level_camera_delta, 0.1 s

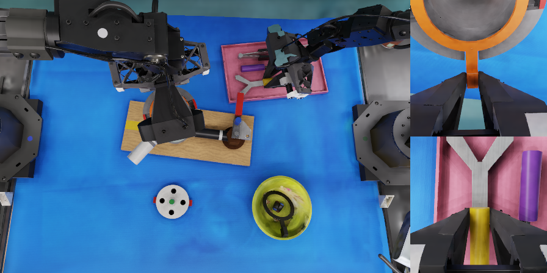R 180 648 283, -48 87 -9, -17 1 99, 16. L -63 480 213, -7 98 21, -97 -2 -23, 9. Camera 668, 3 98 21, 100 -3 0

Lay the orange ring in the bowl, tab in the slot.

R500500500500500500484 L500501500500500499491
